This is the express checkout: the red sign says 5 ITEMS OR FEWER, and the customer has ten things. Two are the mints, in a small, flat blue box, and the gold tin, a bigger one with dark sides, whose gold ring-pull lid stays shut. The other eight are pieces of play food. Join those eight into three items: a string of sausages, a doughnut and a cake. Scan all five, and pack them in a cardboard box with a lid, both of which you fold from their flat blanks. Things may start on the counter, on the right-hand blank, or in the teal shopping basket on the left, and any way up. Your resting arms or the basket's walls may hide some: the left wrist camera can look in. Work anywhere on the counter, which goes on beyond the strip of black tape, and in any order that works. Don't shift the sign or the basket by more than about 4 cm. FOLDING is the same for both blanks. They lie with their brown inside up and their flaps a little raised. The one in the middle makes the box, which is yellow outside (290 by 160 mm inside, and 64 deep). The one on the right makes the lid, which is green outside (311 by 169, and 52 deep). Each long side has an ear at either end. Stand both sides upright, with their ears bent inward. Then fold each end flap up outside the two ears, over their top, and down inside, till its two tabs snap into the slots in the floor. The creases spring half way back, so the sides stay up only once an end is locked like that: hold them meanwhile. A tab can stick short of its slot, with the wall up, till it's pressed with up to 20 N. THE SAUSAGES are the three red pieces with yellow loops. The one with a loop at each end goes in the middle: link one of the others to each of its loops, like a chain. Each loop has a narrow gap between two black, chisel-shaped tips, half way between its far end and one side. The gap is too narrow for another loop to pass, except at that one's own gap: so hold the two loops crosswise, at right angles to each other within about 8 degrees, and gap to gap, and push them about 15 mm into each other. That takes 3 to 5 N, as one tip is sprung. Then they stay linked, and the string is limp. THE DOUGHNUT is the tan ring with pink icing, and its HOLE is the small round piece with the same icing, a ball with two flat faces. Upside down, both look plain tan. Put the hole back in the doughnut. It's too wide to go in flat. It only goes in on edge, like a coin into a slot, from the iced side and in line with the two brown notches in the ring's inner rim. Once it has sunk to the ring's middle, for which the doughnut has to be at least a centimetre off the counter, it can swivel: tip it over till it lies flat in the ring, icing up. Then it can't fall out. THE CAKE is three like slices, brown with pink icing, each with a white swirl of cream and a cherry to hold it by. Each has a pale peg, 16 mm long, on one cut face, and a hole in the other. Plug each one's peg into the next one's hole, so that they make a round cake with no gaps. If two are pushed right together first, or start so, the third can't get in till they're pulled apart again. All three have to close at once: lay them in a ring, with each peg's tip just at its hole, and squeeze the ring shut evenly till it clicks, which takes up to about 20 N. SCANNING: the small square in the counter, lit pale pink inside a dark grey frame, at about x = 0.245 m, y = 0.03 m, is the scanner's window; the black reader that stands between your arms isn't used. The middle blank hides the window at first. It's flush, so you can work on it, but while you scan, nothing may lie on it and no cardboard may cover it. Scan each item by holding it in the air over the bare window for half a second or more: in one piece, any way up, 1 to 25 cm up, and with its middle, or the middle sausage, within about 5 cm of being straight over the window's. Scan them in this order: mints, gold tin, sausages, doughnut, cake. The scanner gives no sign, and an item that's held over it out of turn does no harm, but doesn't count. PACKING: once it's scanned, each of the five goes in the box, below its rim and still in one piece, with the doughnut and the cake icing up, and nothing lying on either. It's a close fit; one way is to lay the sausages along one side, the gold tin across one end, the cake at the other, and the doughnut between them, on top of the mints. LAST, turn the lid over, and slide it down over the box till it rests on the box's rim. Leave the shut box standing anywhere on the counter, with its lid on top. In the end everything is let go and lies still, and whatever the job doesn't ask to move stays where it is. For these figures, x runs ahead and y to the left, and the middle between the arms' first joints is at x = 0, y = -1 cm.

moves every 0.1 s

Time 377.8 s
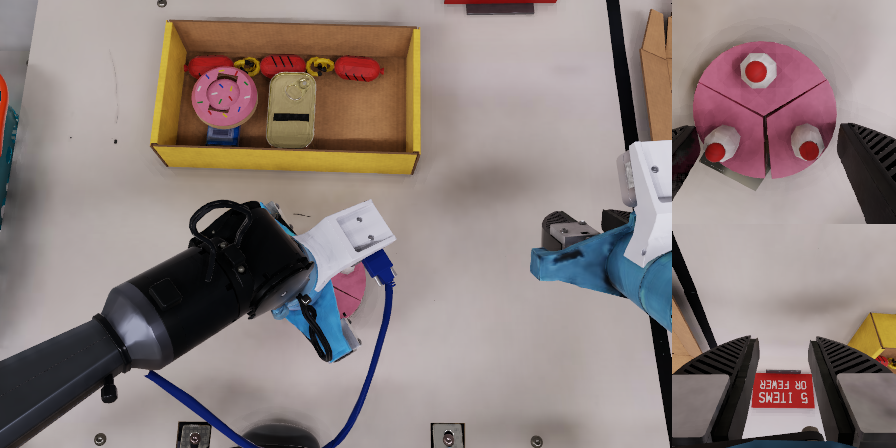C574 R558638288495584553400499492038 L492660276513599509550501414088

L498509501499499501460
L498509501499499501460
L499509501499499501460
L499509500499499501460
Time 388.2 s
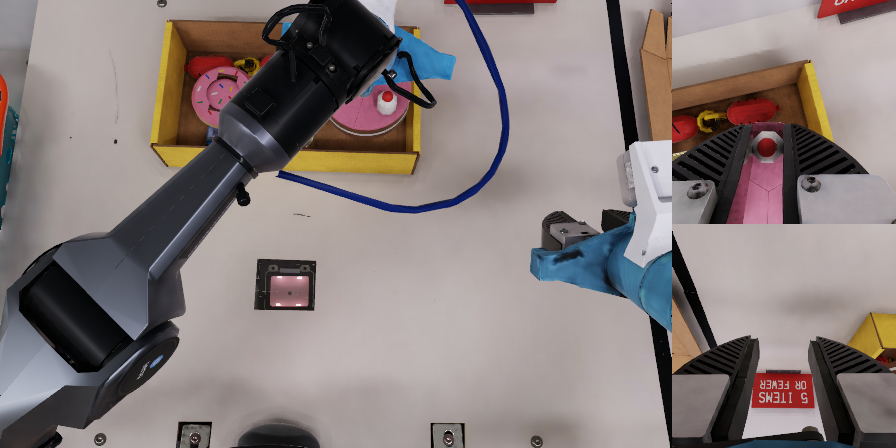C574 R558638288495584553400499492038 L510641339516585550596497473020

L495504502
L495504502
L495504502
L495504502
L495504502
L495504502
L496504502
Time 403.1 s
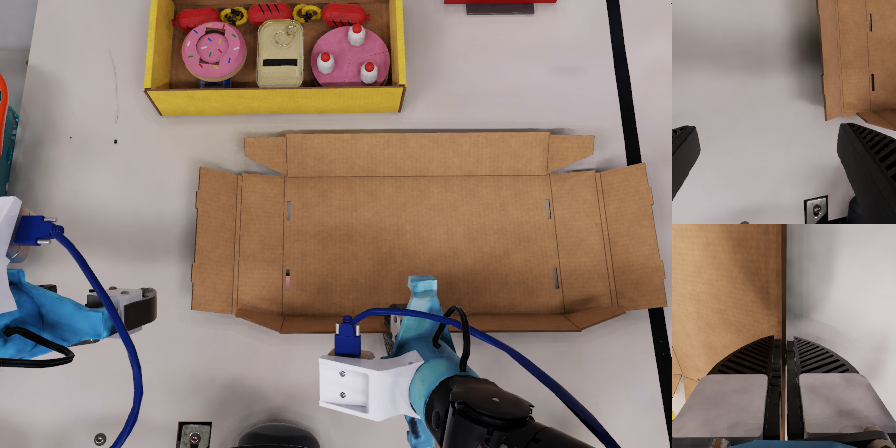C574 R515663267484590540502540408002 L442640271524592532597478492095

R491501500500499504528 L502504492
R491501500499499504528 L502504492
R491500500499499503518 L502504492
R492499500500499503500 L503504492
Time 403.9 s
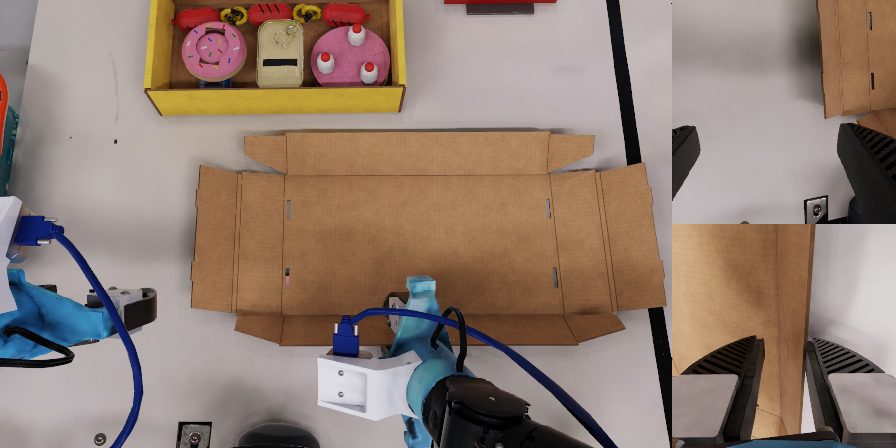C574 R514663267483591539501540408029 L442640271524592532597478492095

R505457488500499503500 L502504492
R510456500490501498500 L503504492
R514465514479505493500 L503503492
R515476528471502500500 L526506487497501499494
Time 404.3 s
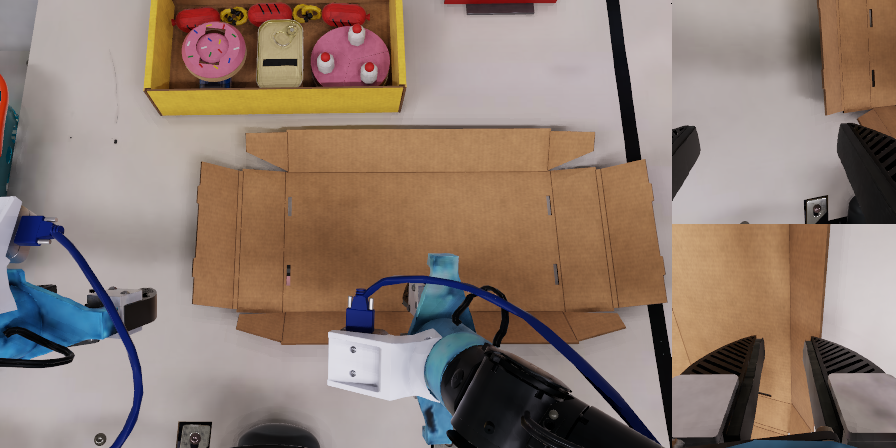C574 R520652269490596528498527404029 L443640271524592532597478491094

R516484534468498509500 L549509483497501499494
R514487537475494522500 L564511482498500499488
R510486538484493531500 L566512483498498499488
R504486538497494536540 L566512485499498500488
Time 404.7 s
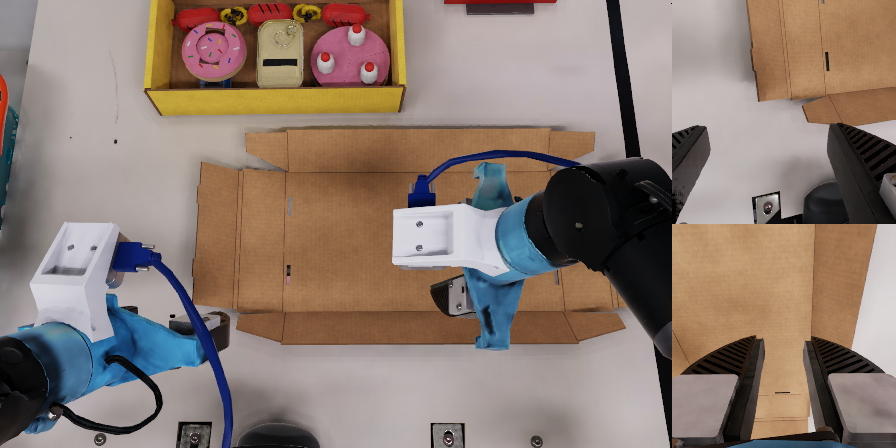C574 R527649281470595499496498400037 L463642265525592530597477490079

R499486539507495538540 L568509487499498499488
R495490547511496529526 L569507487500498499488
R494495554510497521507 L569507486500499499488
R490500562507499512500 L568508486500499500488
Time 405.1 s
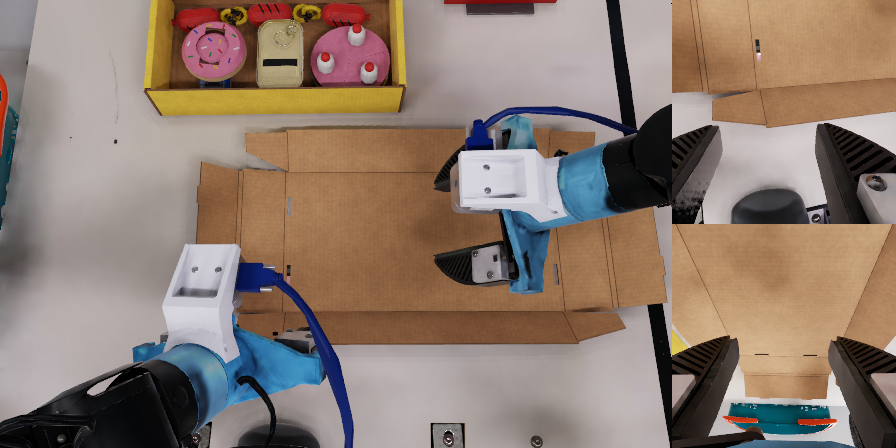C574 R526650295444583502500503400069 L486645262525592530597477492062

R486502569506499508500 L567508485500500500488
R483504570505499505500 L567508485500500500488
R481506570504499504500 L566508484501500500488
R485502546503500504494 L566508484500500500488
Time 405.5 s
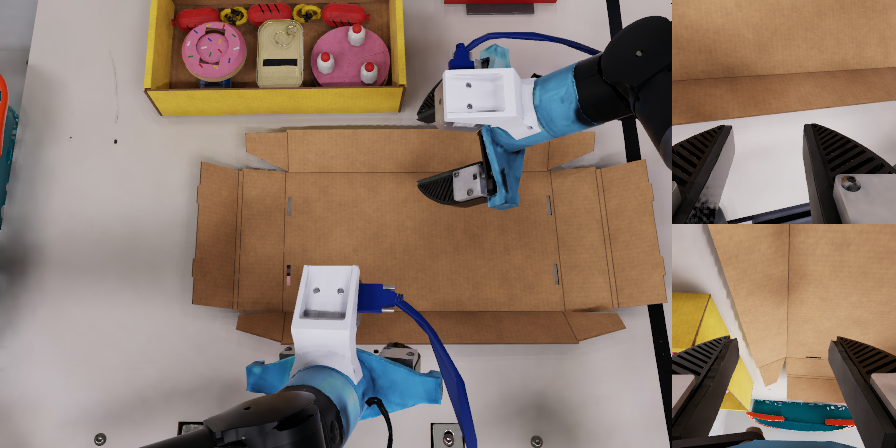C574 R523654316441581504501506400068 L510647258526592530597475492044

R490497524502501504494 L563509484500500501488
R493493509501500503488 L539507488500500502488
R495491506501500503488 L515505491500500503488
R495491505502501503488 L499503495500500503488
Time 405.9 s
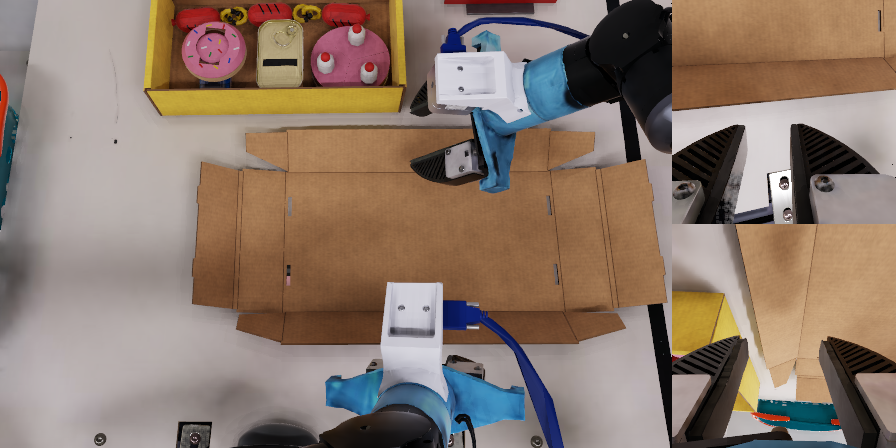C574 R522655319440580503502505400053 L524649256527592530596474492027

R496493505502501503488 L495502496500500503488
R496493505502501502488 L495503496501500503488
R496493505502501502488 L496503496501500503489
R496493505502501503488 L496502496500500503491
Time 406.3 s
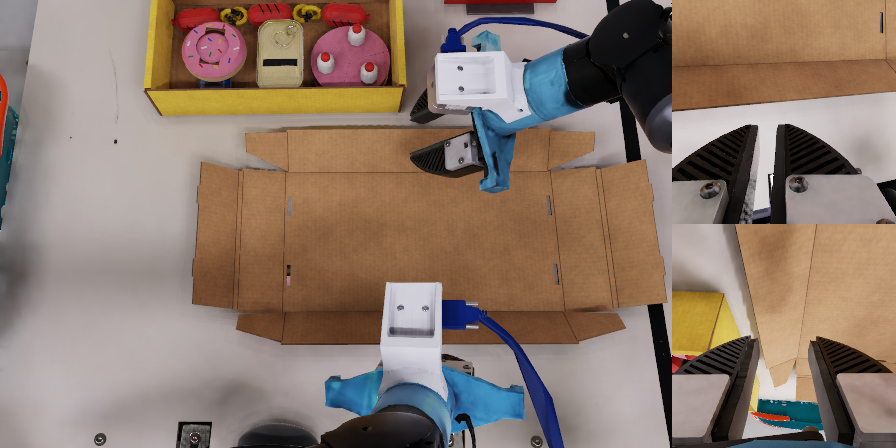C574 R521655319440580503502505400035 L524649256526592530597475493009

R496493505502501503493 L496502496500501503493
R496493505502501502500 L496503495500501503495
R496493505502501502500 L496503495
R496493505502501503500 L496503495
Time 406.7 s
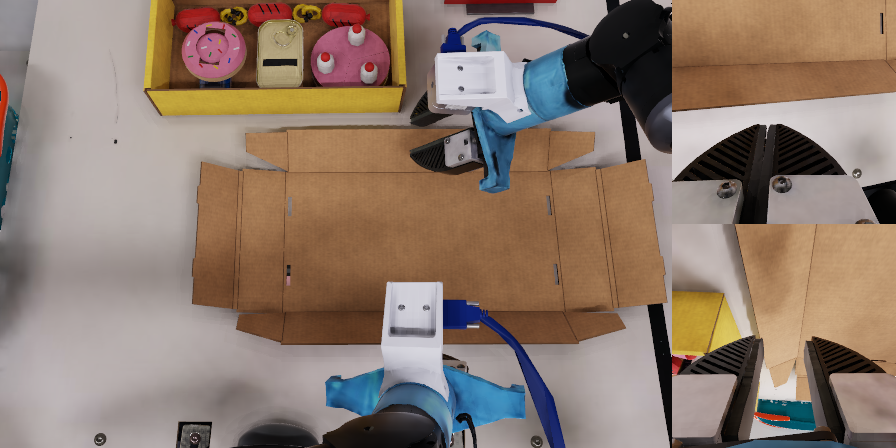C574 R521655319440580503502505400031 L524649256526592530597475493000

R496493505502501503500 L496503495
R496493505502501502500 L496503495
R497505504500500502539 L502513498
R498516503498500501539 L508522501
R499523503498500501525 L508529503
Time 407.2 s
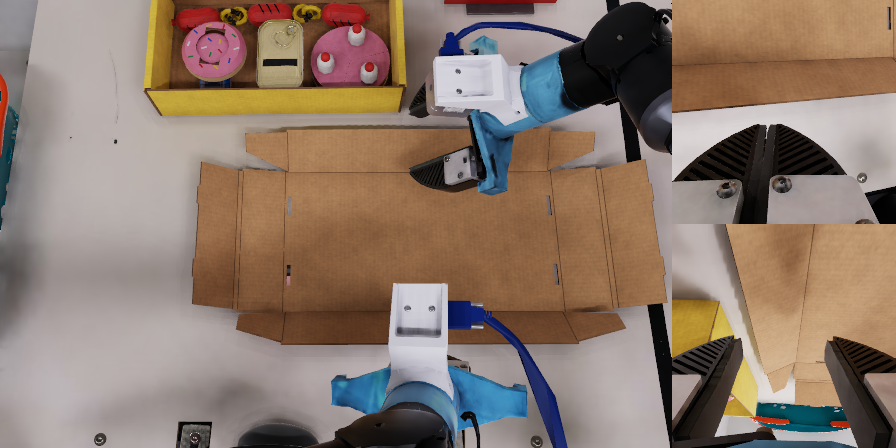C574 R522658318440580501502502400066 L525653256525592530597477493000

R499526504499501501506 L507530504
R498526506 L503529505
R498525508502502502500 L498530505
R497515508503502502500 L495523503
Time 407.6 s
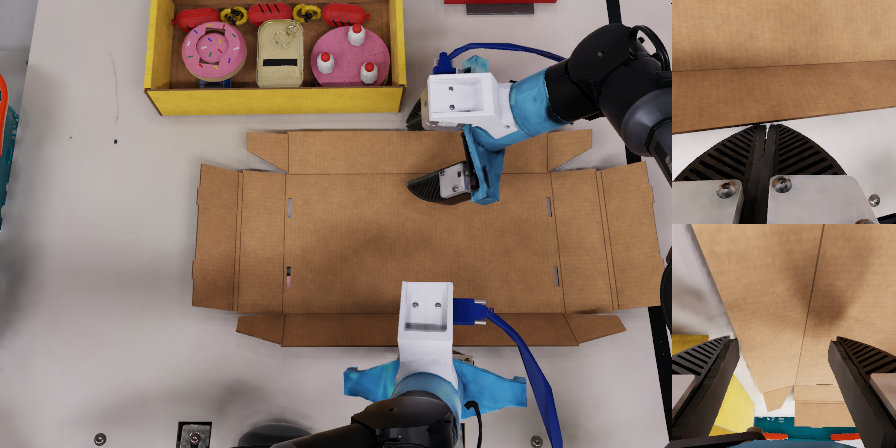C574 R522667318441580499502500400069 L528662258525592530597476492000

R497508506502501502500 L495514500
R498501501503501502500 L496506504
R498499496503500502500 L496504509
R498498495503500501500 L496502508
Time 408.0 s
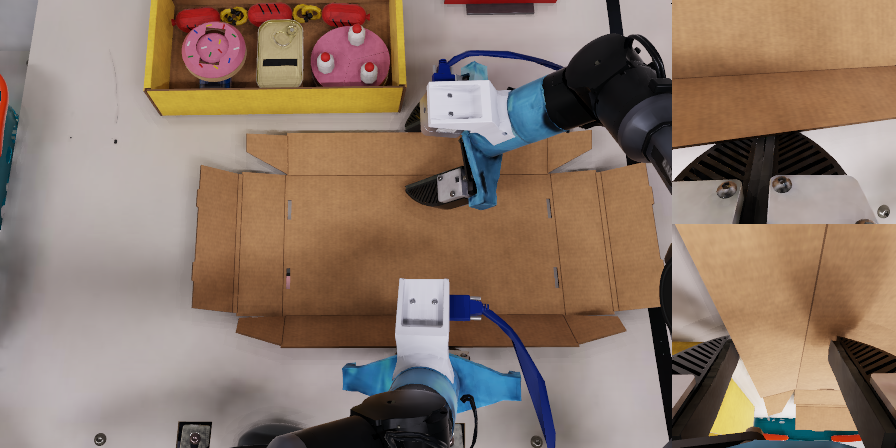C574 R521668318440580500501501400069 L527664259525592530597476492000

R498496495 L496500508
R498494493 L497498507
R498492492 L496496508
R498489489 L495495510
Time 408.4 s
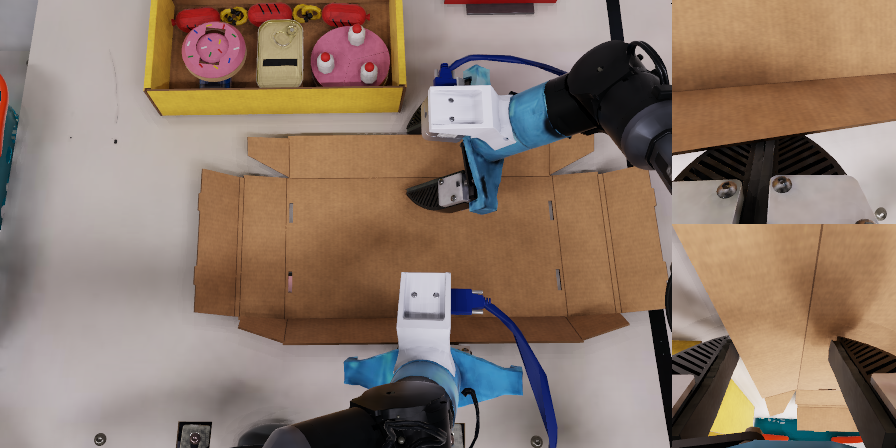C574 R522668317440580502501502400070 L528663260526592529597475492000

R497487488 L494495511
R497487486 L493495511
R497487485 L493495512
R497489483 L493495512
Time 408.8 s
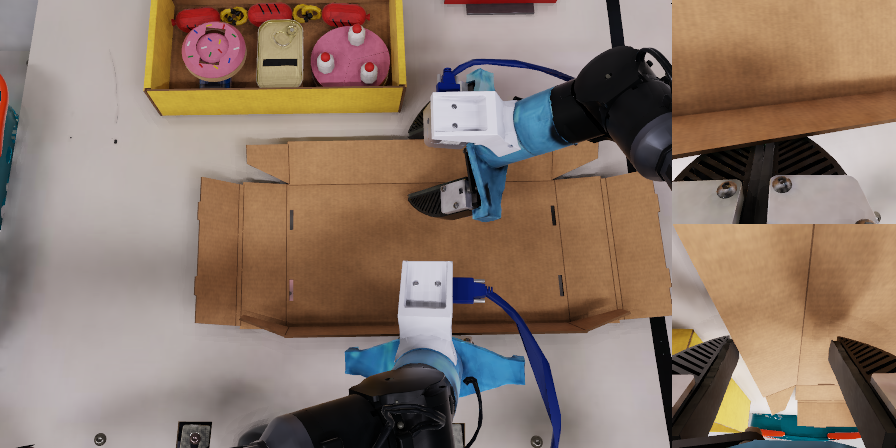C574 R522664314440580503500504400070 L528661262526592529597475492000

R496489481 L493496513
R496492478 L493496516
R495494477 L493496517
R494497476497498502500 L493497518502499502500
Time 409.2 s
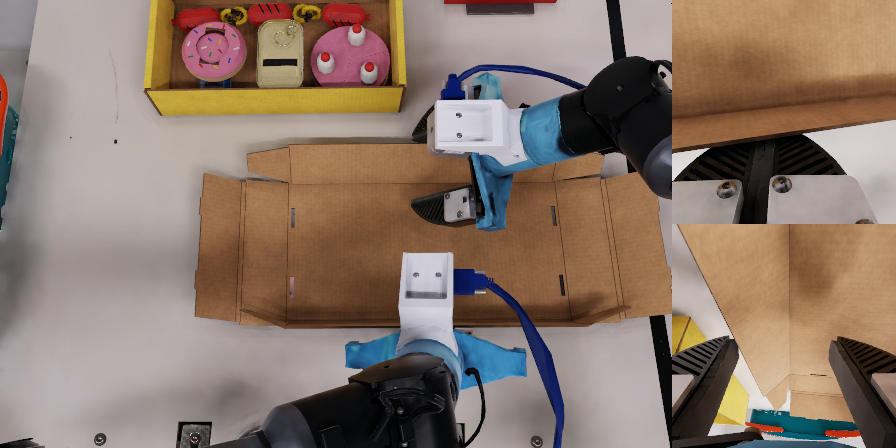C574 R522661311441580506499507400070 L528660264526593528597475492000

R494500475497498502500 L493498519503499502500
R495502485495498502472 L493499517503499502500
R497505495493497502472 L493499515503500502500
R498507501491497502460 L493499514503500502500
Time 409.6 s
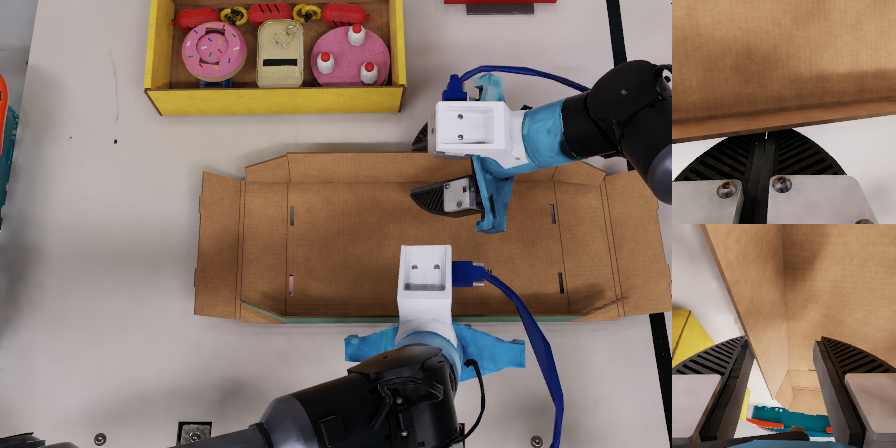C574 R522660311440580506499507400039 L528660266526593528597475493000

R500508505490497502469 L494498512503500502500
R501506504491497501478 L489485508503501502500
R501507502492498501491 L484471505503501502500
R502507502493498501500 L481460502502501502500
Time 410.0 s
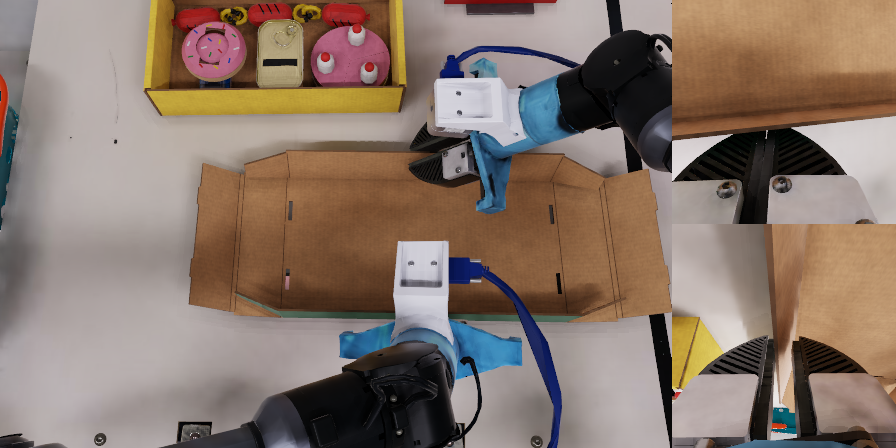C574 R522662315439580500500501400011 L526657266525593529597477492000

R502508500495498500500 L475465513503505503540
R502509497496499500500 L470477525504508505540
R501510496 L465489533504511506540
R501509495 L470497526504508506540
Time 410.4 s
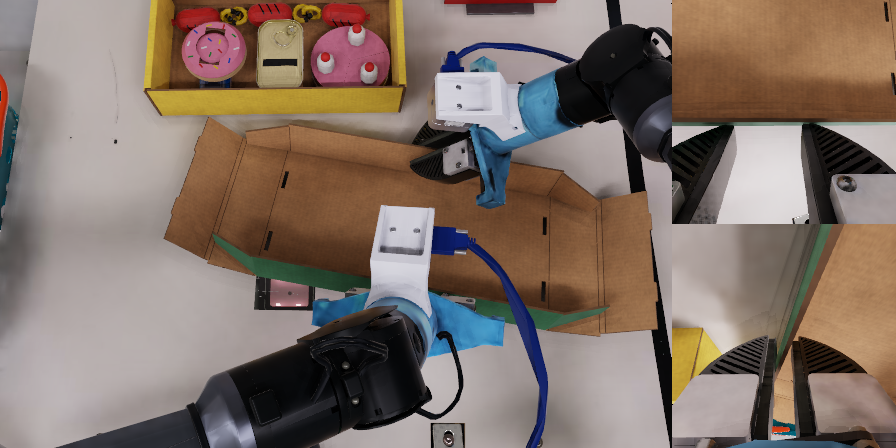C574 R523663316440580499499498400011 L519649272525592529596479484051

R500507494498498501500 L470500527504508506540
R499505494498498501500 L471499530504509506536
R499504493498497501500 L468498536505512506520
R498503493498497501500 L476497529504510504508
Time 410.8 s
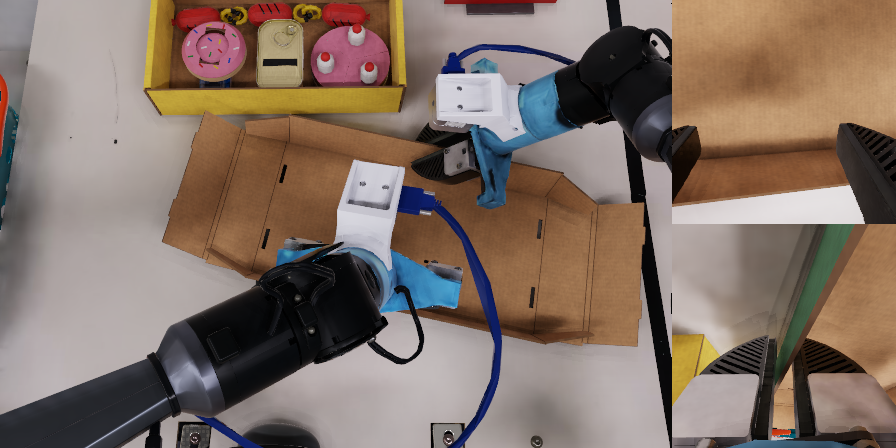C574 R523665316440580498500497400010 L510650283522593530596486475094

R498502493498497501490 L477497525504510504500
R498500497500498501490 L477499522503511504500
L474499525503512504500
R499500503 L479499518502509503500
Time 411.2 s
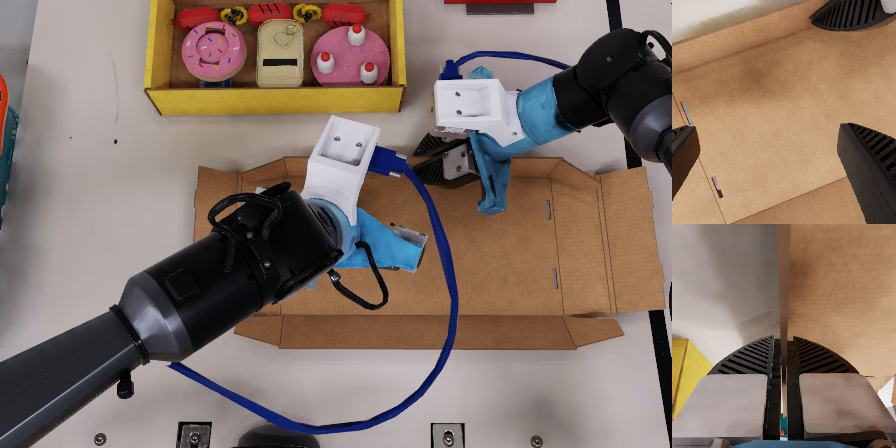C574 R523665314440579494501494400002 L502650293521593531593491465095

R499500503 L479499518502510503500
R499499503 L478499521502511503500
R499499503 L476498524503512504500
R499500503 L480498519502509503500
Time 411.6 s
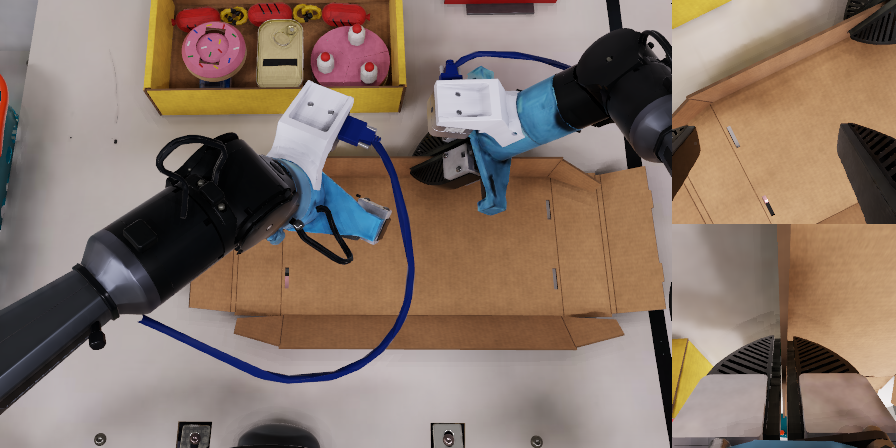C574 R523665314440579494501494400002 L494650301520593531589495455095

R499500503 L484498516502508502500
R499500503 L488498514502508501500
R499499503 L490499512502508501500
R499500503 L492499511501506501500
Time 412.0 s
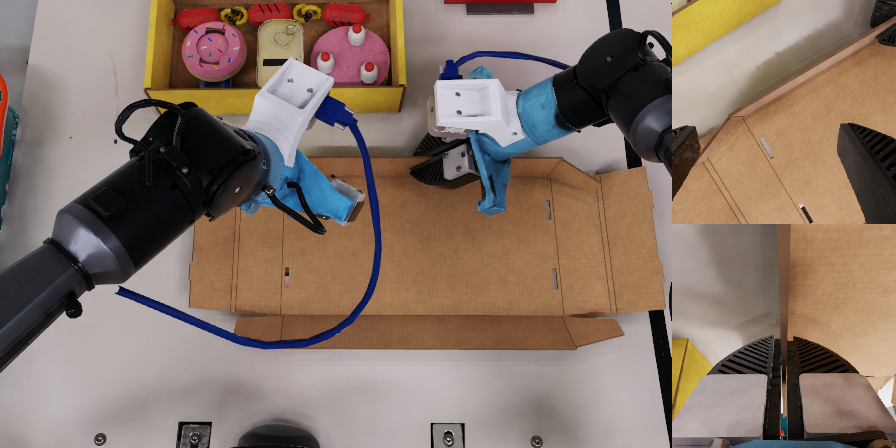C574 R523665314440579494501494400002 L489650307521593532586498448095

R499500503 L494500508501505501500
R499500503 L496501506500504501500
R499499503 L496502504500504501500
R499500503 L497501503500504501500
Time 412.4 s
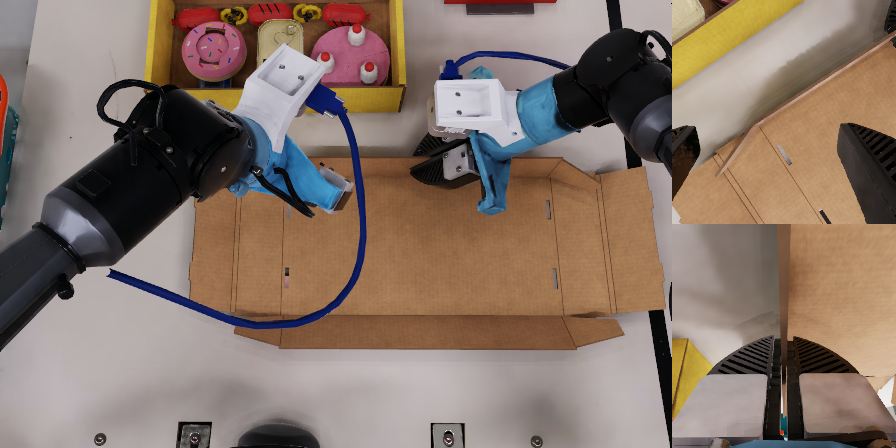C574 R523665314440579494501494400002 L486649310521592532584500445095

R500500503 L497501503500503501500
R500500503 L497501503500503501500
R499499503 L498502501
R499500503 L500502499
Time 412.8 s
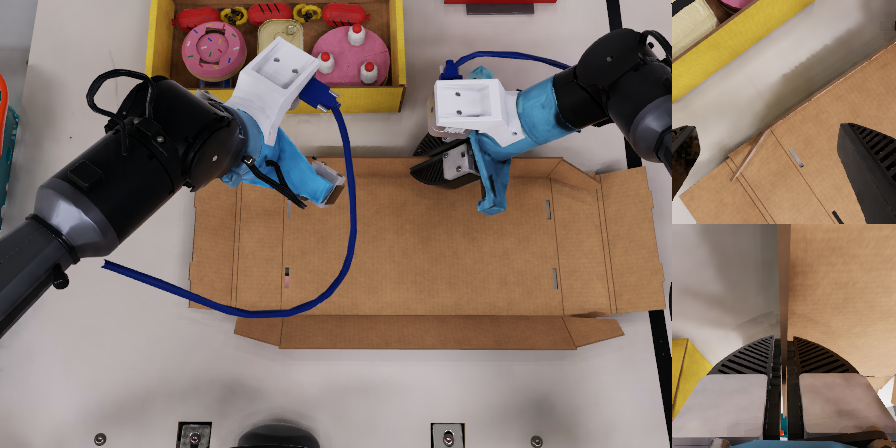C574 R523665314440579494501494400002 L485649312521592533582501443095

R500500503 L502502497
R499499503 L503501496
R499499503 L502501496
R499500503 L502501496
R499500503 L502501496
R500499503 L502501496
R499499503 L502501496
R499500503 L502501496
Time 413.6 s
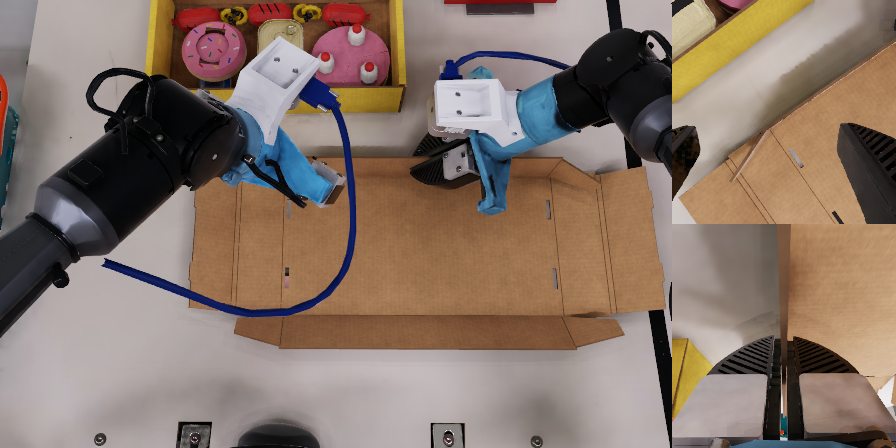C574 R523665314440579494501494400002 L485649312521592532582501443095

R499500503 L501501497
R499499503 L500501498
R499499503 L500501498
R500500503 L500501498
R500500503 L500501498
R499499503 L500501498
R499499503 L500501498
R499500503 L500501498
R500500503 L500501498
R499499503 L500501498
R499499503
R500499501501500500499 L500501498
R500499500 L500501496499501500500
L500514496498501501500
L499527497496501502500
L499537498495501504500
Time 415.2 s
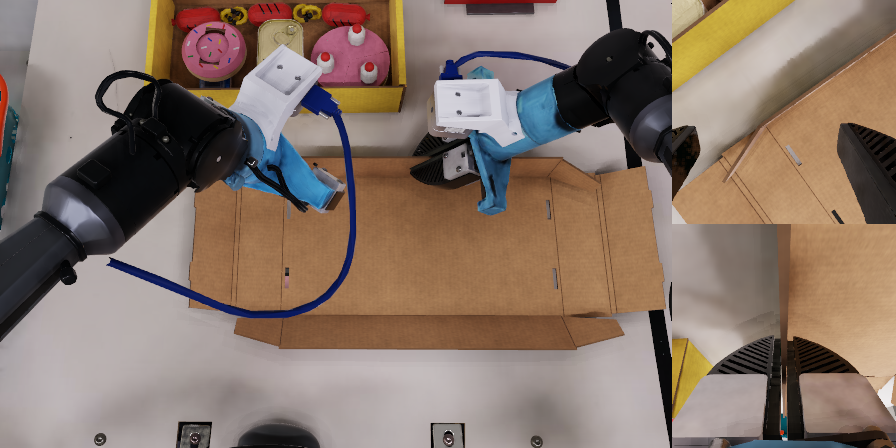C574 R523665314440579494501494400002 L485654310520594529582500442095

L500542499495500504500
L500529500497500502500
L500514501
L501504491
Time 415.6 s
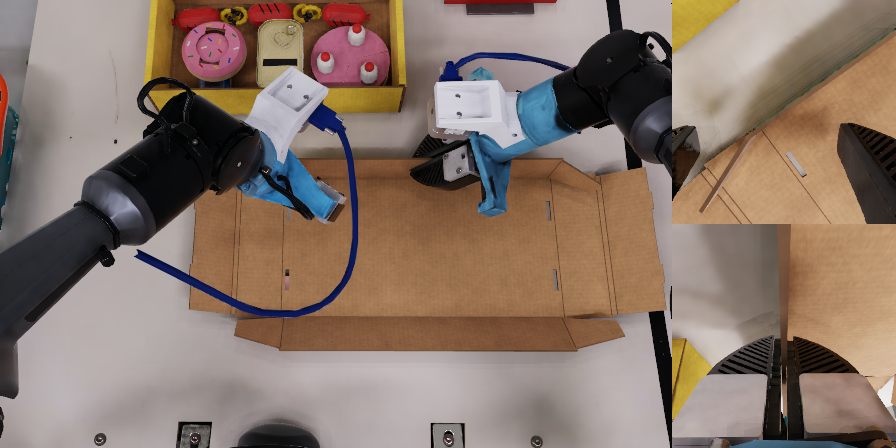C574 R523665313440579494501494400002 L485663310517595525581500442095

L502501480
L505500471
L509497469
L515495474
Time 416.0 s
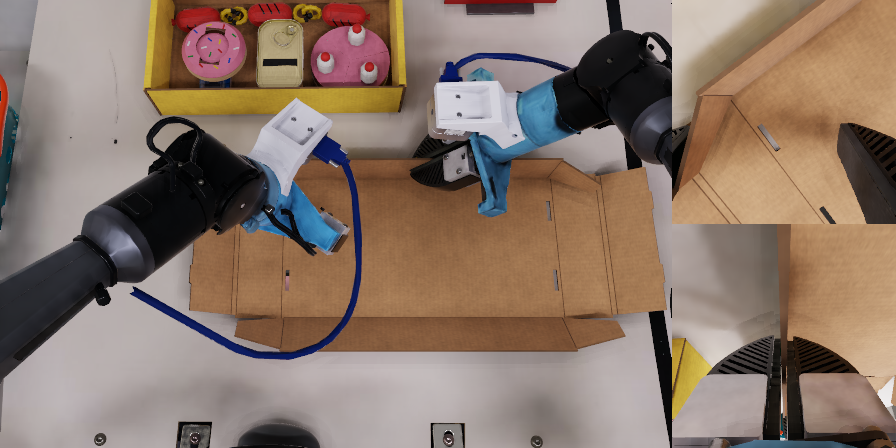C574 R523665313440579494502494400002 L486664300517596523581500442095

L520496476
L515496486
L509496493
L500484500503500498500
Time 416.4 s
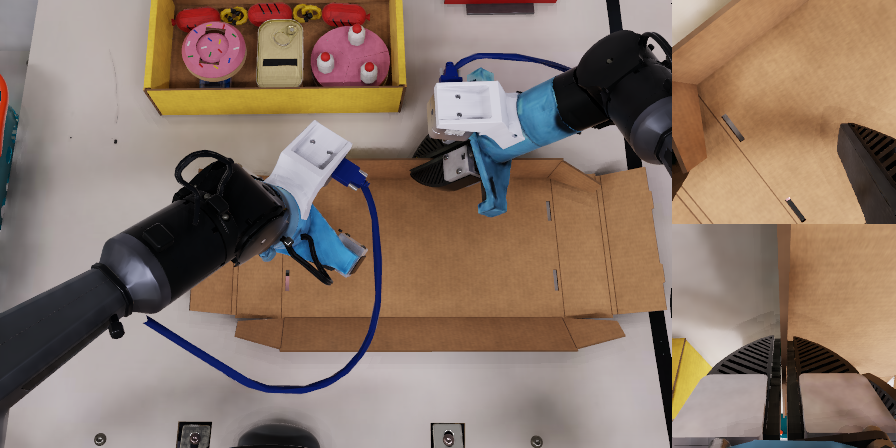C574 R523665313440579494502494400002 L490664296517596524582500442095

L495472503503500498500
L492464504504500498500
L491460506504500498500
L492469490503498498500
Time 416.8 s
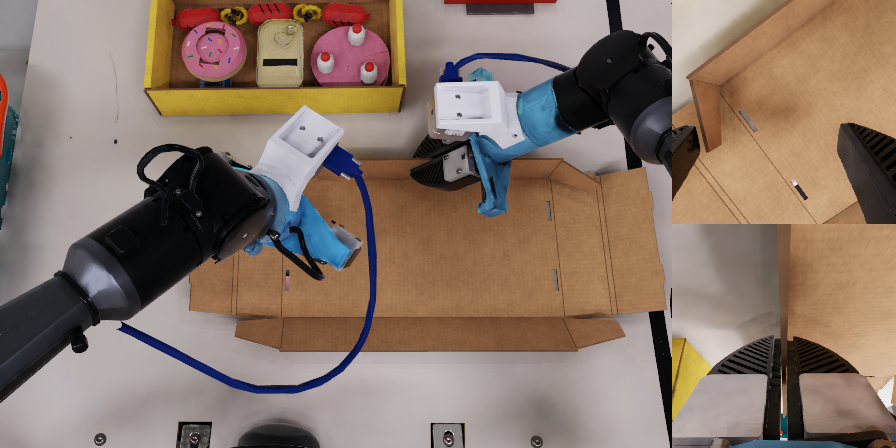C574 R523665313440579494502494400002 L489654296519594527582500442095

L493480474502496499500
L493489461500494500500
L494496468499495501500
L494496467500496501500
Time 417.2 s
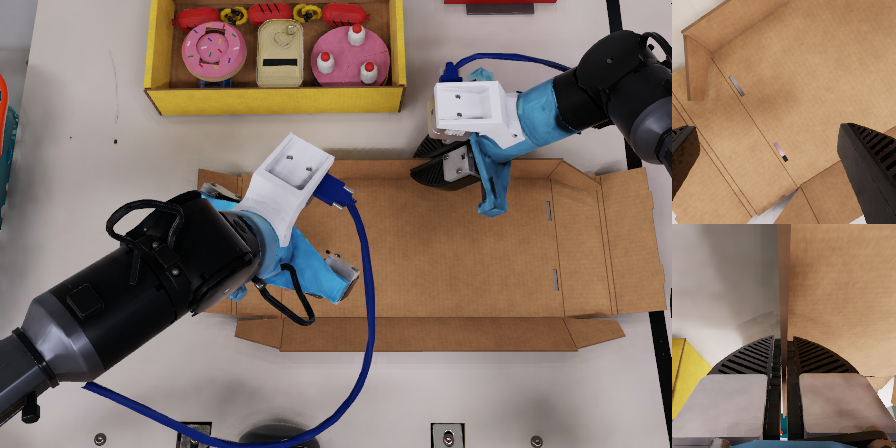C574 R523665313440579494502494400002 L488650286518594527584499446095

L493495465501496500500
L493494458501495500500
L494495469500496500500
L491496470500496500500
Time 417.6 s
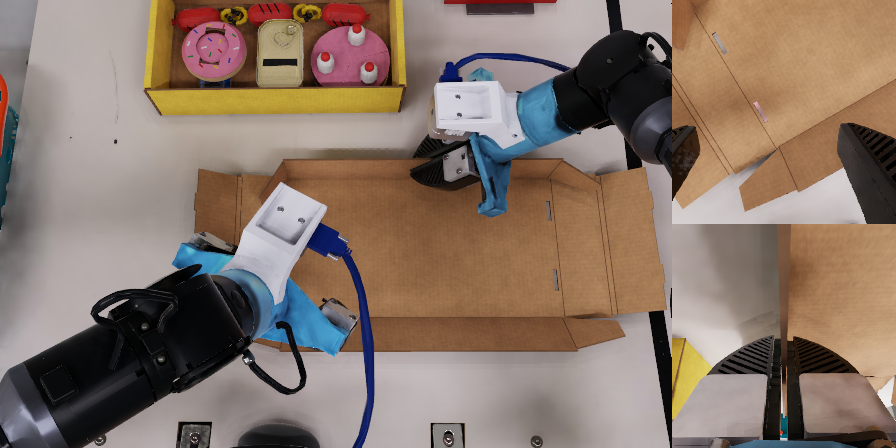C574 R523665313440579494502494400002 L486649275517594528587499450095

L487497467501496501500
L484497460501496501500
L487497472501497501500
L478500480500496501500
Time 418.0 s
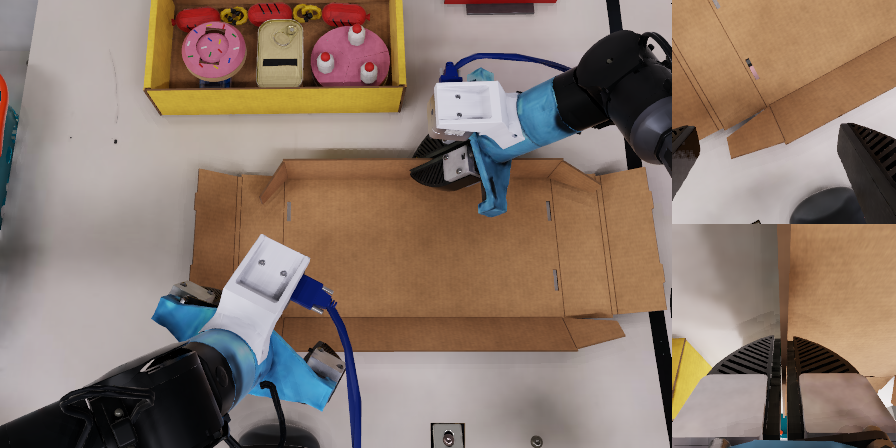C574 R523665313440579494502494400002 L483648264516595528588500453095

L469502484500494501500
L460504482499493501500
L469503487499495501500
L469508488499495501500
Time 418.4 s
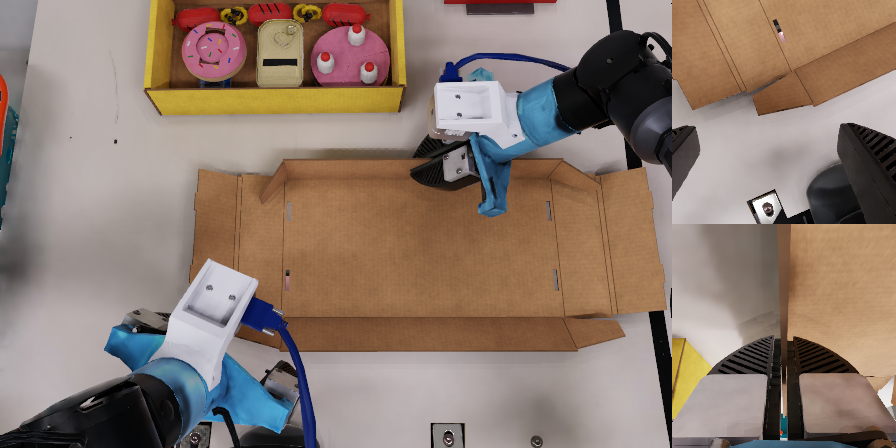C574 R523665313440579494502494400002 L473649258513595528591500458095

L467513487499494501500
L464517486498492501500
L476526492498494501500
L489535498498496501500
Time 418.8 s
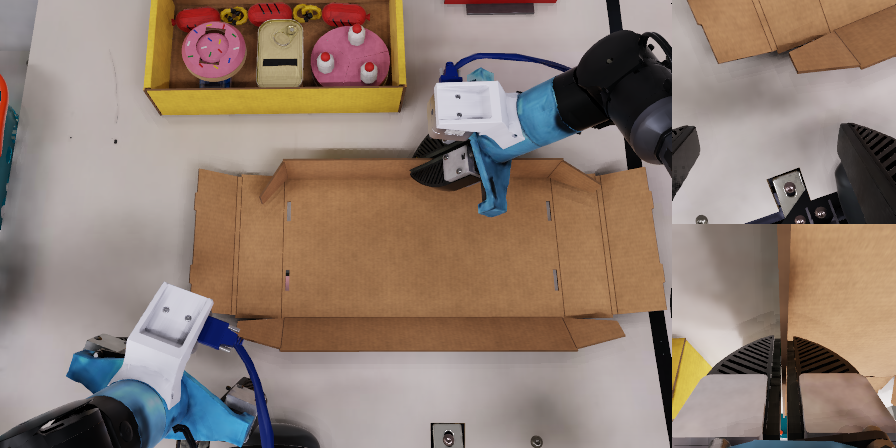C574 R523665313440579494502494400002 L463655254509596525593501464095

L499541502
L502532503
L501518503
L500507503
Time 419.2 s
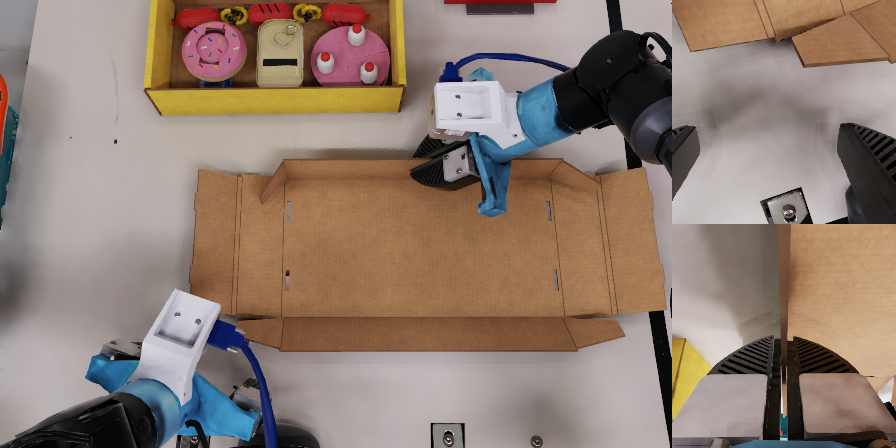C574 R523665313440579494502494400002 L464664254510596524594500465095

L500499515
L500496523
L502493527
L504494519
